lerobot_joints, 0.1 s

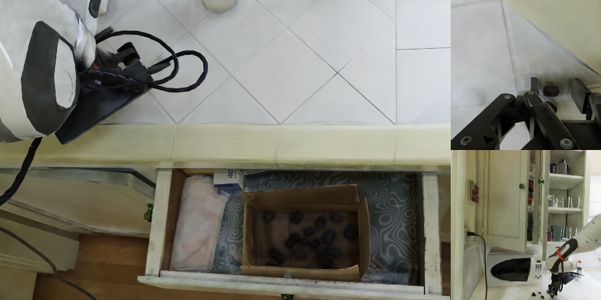R joints 1 21 -12 -117 11 144 -27, 613 -106 23, 9 2 -100, -14 99 1, 42. Camera 174 -311 711, 38 11 -92, -35 -90 -26
{"j1.pos": 1.0, "j2.pos": 21.5, "j3.pos": -11.7, "j4.pos": -116.5, "j5.pos": 10.9, "j6.pos": 143.5, "j7.pos": -26.5, "grip.pos": 48}

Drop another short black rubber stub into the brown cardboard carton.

{"j1.pos": 0.7, "j2.pos": 22.0, "j3.pos": -11.5, "j4.pos": -115.7, "j5.pos": 11.1, "j6.pos": 143.4, "j7.pos": -26.7, "grip.pos": 48}
